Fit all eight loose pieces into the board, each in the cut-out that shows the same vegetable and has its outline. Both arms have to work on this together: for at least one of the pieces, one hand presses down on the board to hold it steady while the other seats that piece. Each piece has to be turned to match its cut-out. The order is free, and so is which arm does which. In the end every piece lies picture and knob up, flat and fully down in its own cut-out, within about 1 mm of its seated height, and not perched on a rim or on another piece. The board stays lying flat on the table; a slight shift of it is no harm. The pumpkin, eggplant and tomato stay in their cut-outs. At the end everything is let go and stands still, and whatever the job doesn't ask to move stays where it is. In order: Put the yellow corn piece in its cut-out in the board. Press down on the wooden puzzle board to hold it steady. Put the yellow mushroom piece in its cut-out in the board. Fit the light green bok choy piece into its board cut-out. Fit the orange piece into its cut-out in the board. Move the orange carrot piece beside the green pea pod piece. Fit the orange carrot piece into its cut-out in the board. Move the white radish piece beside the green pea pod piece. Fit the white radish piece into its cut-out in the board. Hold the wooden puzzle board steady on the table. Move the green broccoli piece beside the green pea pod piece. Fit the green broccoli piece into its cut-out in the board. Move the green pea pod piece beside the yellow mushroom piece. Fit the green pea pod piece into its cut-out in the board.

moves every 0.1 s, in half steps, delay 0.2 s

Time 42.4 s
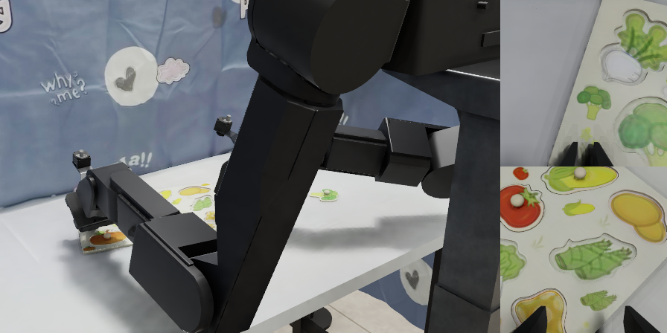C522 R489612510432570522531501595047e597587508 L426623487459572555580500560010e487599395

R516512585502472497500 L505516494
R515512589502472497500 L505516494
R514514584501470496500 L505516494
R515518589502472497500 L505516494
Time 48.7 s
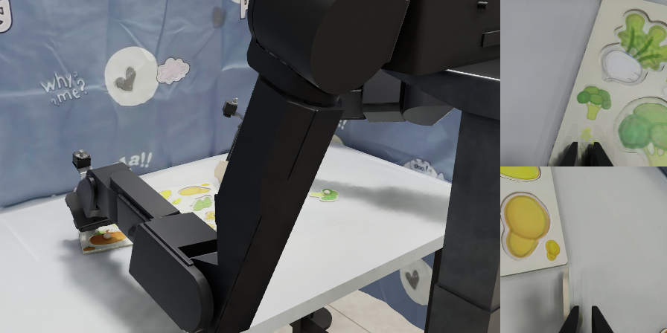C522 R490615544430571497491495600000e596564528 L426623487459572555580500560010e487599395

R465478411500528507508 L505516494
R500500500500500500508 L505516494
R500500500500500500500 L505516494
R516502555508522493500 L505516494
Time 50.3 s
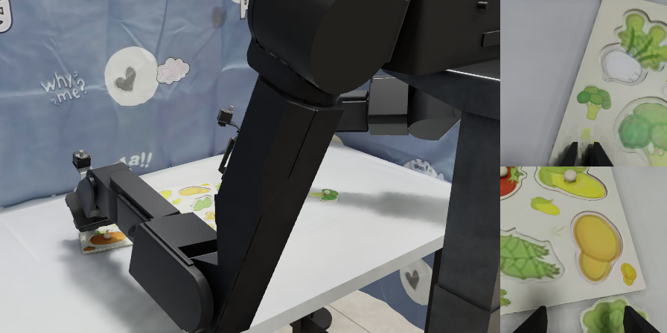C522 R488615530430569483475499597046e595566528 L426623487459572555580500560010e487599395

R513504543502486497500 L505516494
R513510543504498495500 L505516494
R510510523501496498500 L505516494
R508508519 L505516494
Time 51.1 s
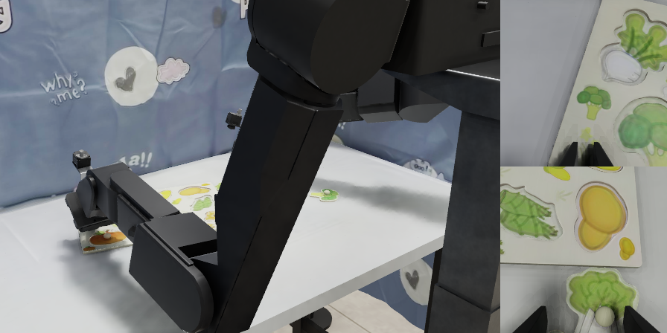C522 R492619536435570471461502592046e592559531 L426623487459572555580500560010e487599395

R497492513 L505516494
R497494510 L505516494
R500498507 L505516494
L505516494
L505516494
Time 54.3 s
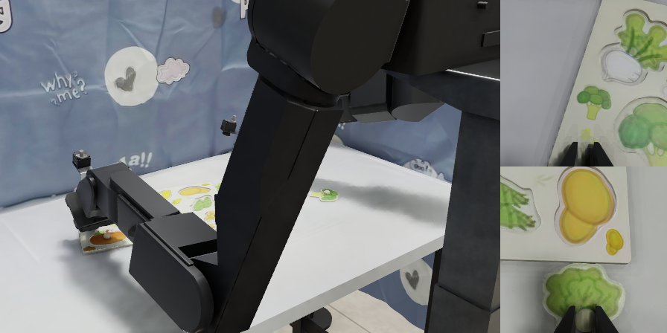C522 R491623538437573475462499593012e588559531 L426623487459572555580500560010e487599395

L505516494
R491474498501498508490 L505516494
R481446498502498517490 L505516494
R476436479502512514490 L505516494
R472438458501528508490 L505516494
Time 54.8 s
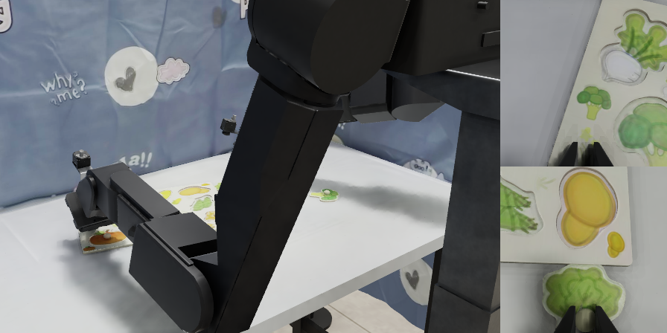C522 R489619538434572478465497594012e590561530 L426622487458572555580500561010e487599395

R479464426498528506490 L505516494
R481482413496528505504 L505516494
R476484416496528505500 L505516494
R467478417498528509490 L505516494
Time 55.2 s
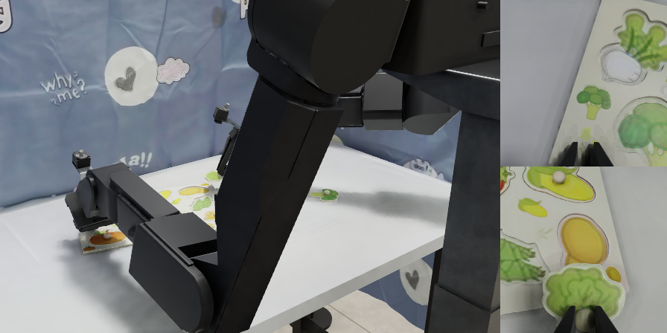C522 R486615531431572494488497599012e594568526 L426622487458572555580500561010e487599395

R463478414498528509490 L505516494
R468484413496530505490 L505516494
R471488420496530505490e466564426 L505516494
R468486420497530508490e459560421 L505516494
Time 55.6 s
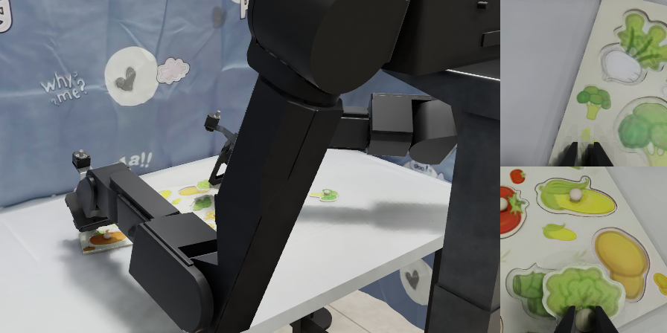C522 R481615518431571511513497599012e592580515 L426622487458572555580500561010e487599395

R471490423494534505504 L505516494
R475494428496530502490 L505516494
R479494449498516503500 L505516494
R484504458499512502490 L505516494
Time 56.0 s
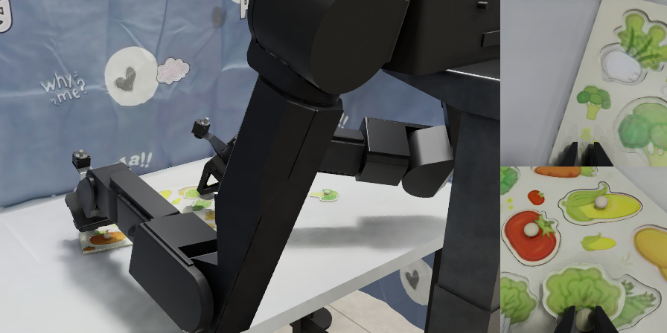C522 R475613503434570527538499593012e584590501 L426622487458572555580500561010e487599395

R492510474500518500490 L505516494
R491518468498518499504 L505516494
R488516463498514499500 L505516494
R493512480498506499490 L505516494
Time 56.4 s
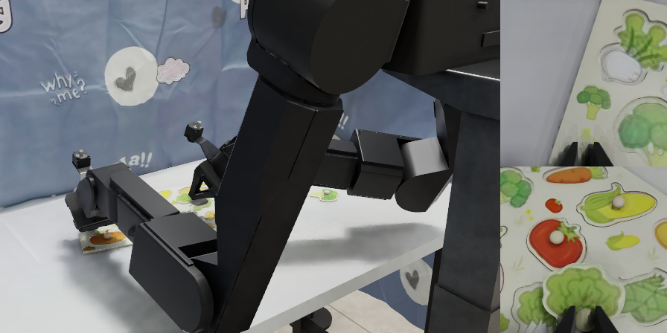C522 R474614499437569535548499588012e579593494 L426622487458572555580500561010e487599395

R499514494 L505516494
R501516498 L505516494
R502520494 L505516494
R502520491 L505516494
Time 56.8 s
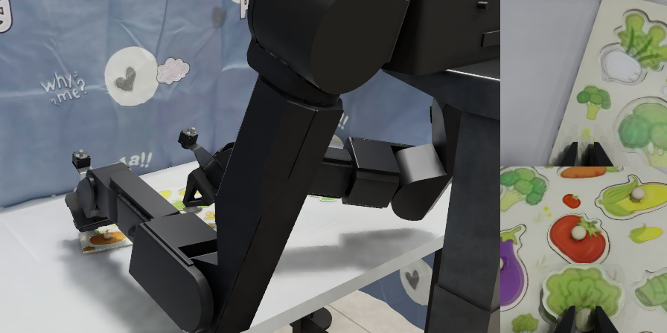C522 R472615495438570536550500587012e576594489 L426622487458572555580500561010e487599395

R500518490501502498504 L505516494
R497514490e493496502 L505516494
R498510493500500500490e495496506 L505516494
R498506499 L505516494
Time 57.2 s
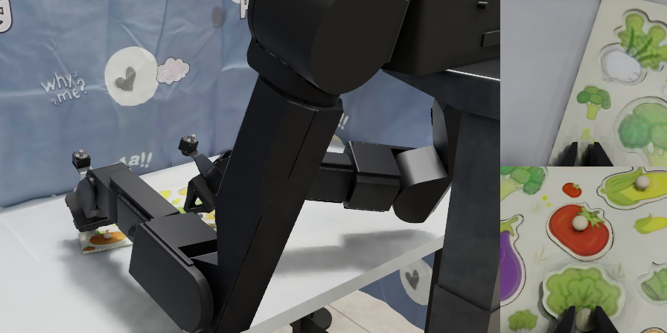C522 R473618493438570537551500586012e576595488 L426622487458572555580500561010e487599395

R499496512503500500504 L505516494
R499496512501502498490 L505516494
R497496513 L505516494
R497494513 L505516494
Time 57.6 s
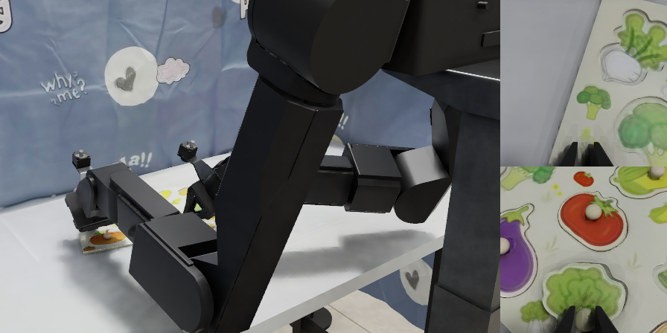C522 R473620491439571535550500587012e575595488 L426623487458572555580500561010e487599395

R497494510502500501504 L505516494
R498496506502500501490 L505516494
R499498504 L505516494
R499498504500500500504 L505516494
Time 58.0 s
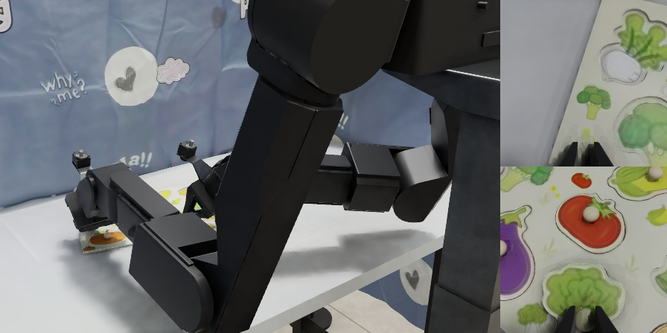C522 R472619492438570535550500587012e575594488 L426623487458572555580500561010e487599395

R499498504500500500490 L505516494
L505516494
R502502501500500500504 L505516494
R503502500500500500490 L505516494
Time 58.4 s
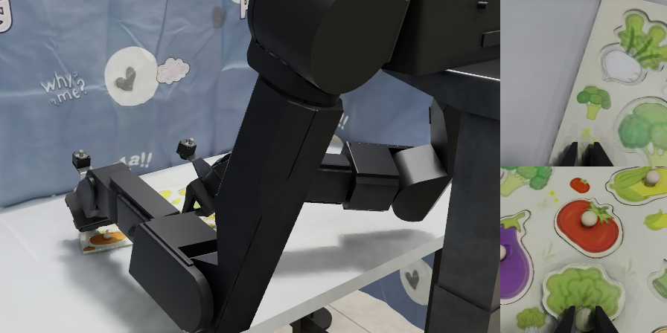C522 R472619493438570536550500587012e575594489 L426623487458572555580500561010e487599395

R503504500 L505516494
L505516494
R503504500500500500504 L505516494
L505516494
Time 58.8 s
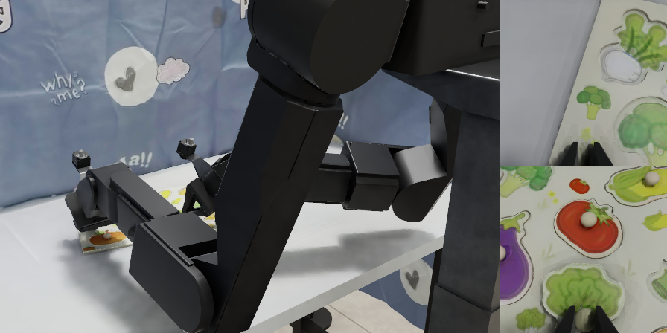C522 R472619493438570536550500587012e575594489 L426623487458572555580500561010e487599395

R501504498498500499490 L505516494
L505516494
L505516494
L505516494
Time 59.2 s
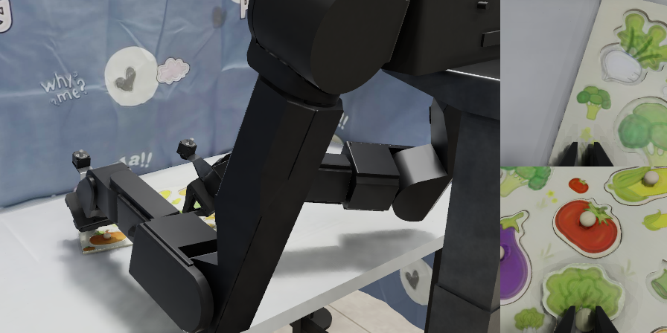C522 R472619493438570536550500587012e575594489 L426623487458572555580500561010e487599395

R501506498500504500504 L505516494
R502510497498510499490 L505516494
R501510496498508499500 L505516494
R497510485498502499504 L505516494
R498508483 L505516494
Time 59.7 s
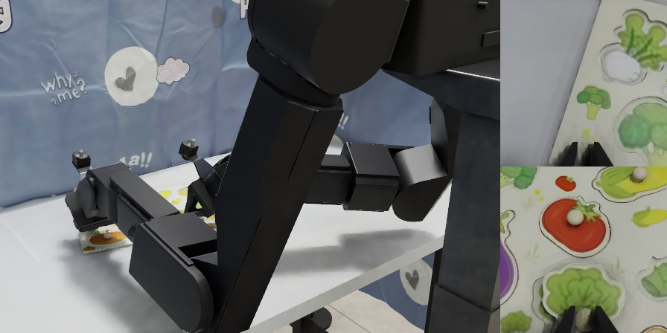C522 R473620494441571539554499584012e575594488 L426623487458572555580500561010e487599395

R498506486500500500490 L505516494
R498506486e495498504 L505516494
R499506484500500500504e494496505 L505516494
R498508483 L505516494
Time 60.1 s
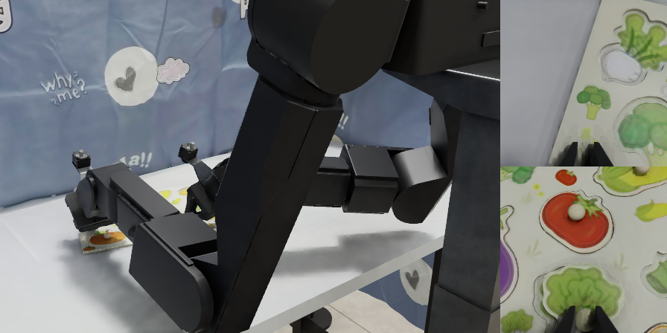C522 R473621494441570540556500583012e575595487 L426623487458572555580500561010e487599395

R498506486498498499490 L505516494
R498506489 L505516494
R499506492498498499504 L505516494
R499506492498498499490 L505516494
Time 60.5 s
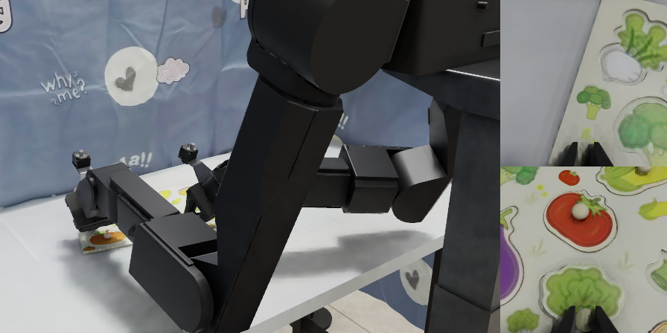C522 R473621493440570539555500584012e574594488 L426623487458572555580500561010e487599395

R499504492 L505516494
R499504492 L505516494
R499504492 L505516494
R499504494501498498504 L505516494
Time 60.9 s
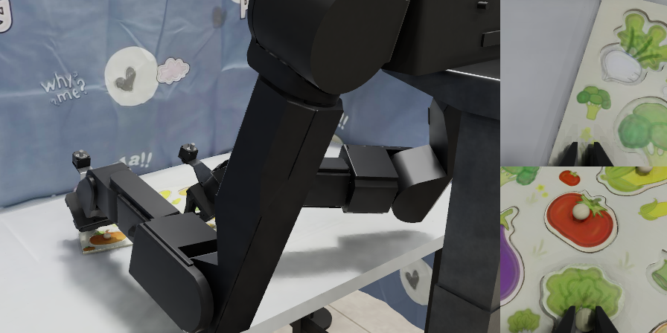C522 R473621493440570539555500584012e574594488 L426623487458572555580500561010e487599395

R501504496 L505516494
R501506496501500498490 L505516494
R500500500 L505516494
R500500500500500500504 L505516494
R500502500500500500490 L505516494
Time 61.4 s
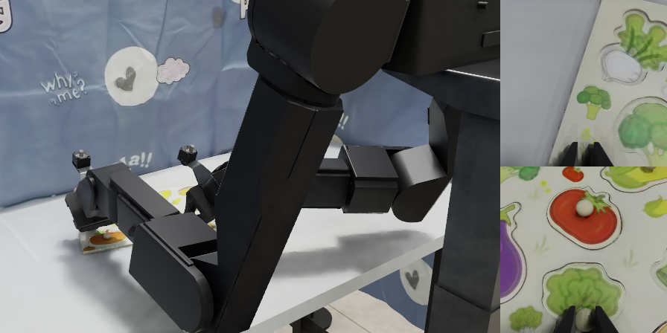C522 R473622492440570539554500584012e574594488 L426623487458572555580500560010e487599395

R500506497 L505516494
R498504499500500500504 L505516494
R500506497500500500490 L505516494
R501506498 L505516494
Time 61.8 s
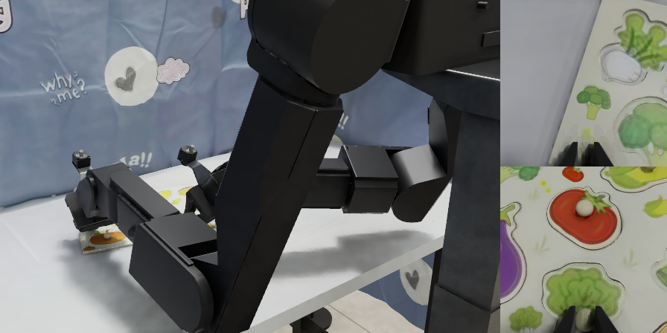C522 R472622492440570539554500584012e574594488 L426623487458572555580500560010e487599395

R501506498498500499504 L505516494
R502506497 L505516494
R501506498498500499490 L505516494
R501506498 L505516494
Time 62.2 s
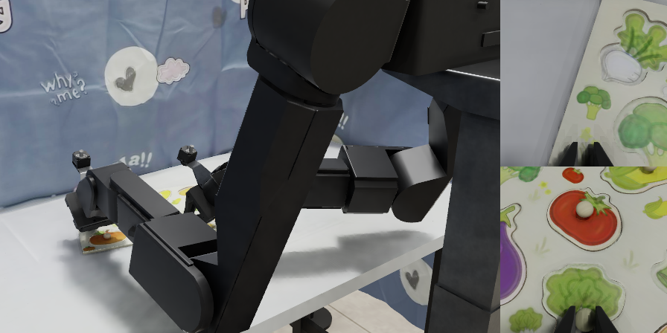C522 R472622492440570539554500584012e574594488 L426623487458572555580500560010e487599395

R501504498 L505516494
R496492502502500501514 L505516494
R491482506502500504506 L505516494
R488472506502500507507 L505516494
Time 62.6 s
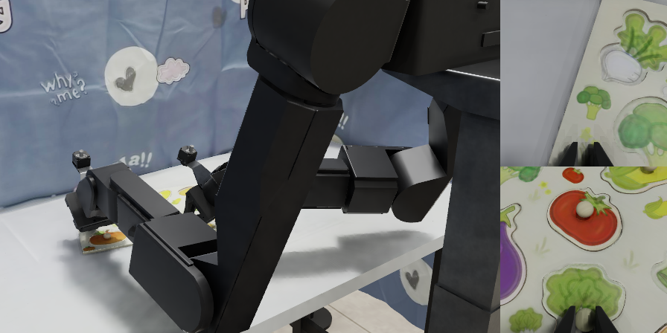C522 R472622492440570539554500584013e574594488 L426623487458572555580500560010e487599395

R482458504504500511500 L505516494
R493462500502500507508 L505516494
R498464496500498503508 L505516494
R501468496500498503505e494488521 L505516494
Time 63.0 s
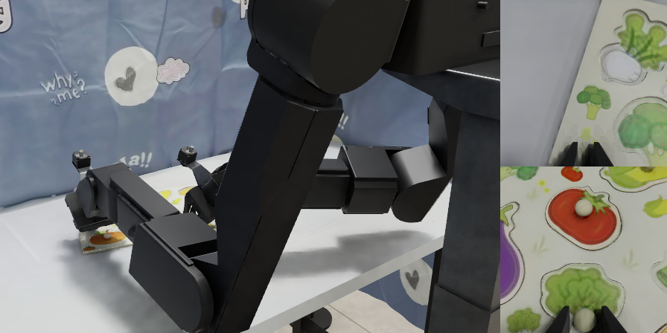C522 R473622492441571539555500584024e574594488 L426623487458572555580500560010e487599395

R501468498504498505522e497488520 L505516494
R502466501505498504521 L505516494
R506466505504500505512 L505516494
R500466503505498506500 L505516494
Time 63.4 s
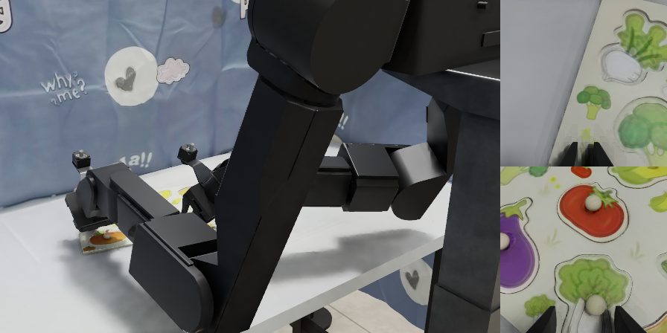C522 R474620490442572538555500584046e573594489 L426623487458572555580500560010e487599395

R498472506505498506500 L505516494
R497478508504500505500 L505516494
R497480508 L505516494
R497478508 L505516494
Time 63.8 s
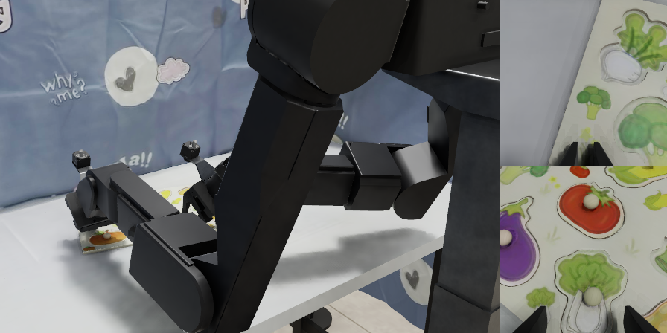C522 R475619489441571538554500584047e574593490 L426623487458572555580500560010e487599395

R497478508 L505516494
R497482508 L505516494
R497488508 L505516494
R498492506 L505516494
R500496503 L505516494
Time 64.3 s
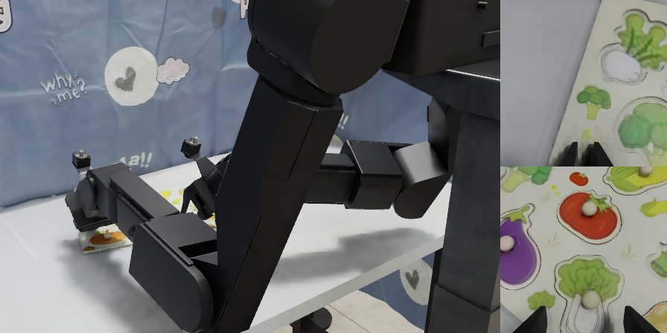C522 R474617490440570539554500584047e574593490 L426623487458572555580500560010e487599395

L505516494
L505516494
L505516494
R503486512500496500500 L505516494
R509474524500490500500 L505516494
R518476552502486501500 L505516494
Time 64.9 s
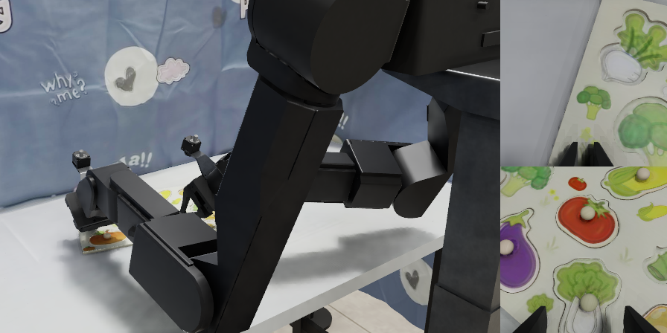C522 R475616490440570538553500585047e575592492 L426623487458572555580500560010e487599395

R525484569500486500500 L505516494
R526494568500490500500 L505516494
R523494568500490500500 L505516494
R524498561497484500500 L505516494
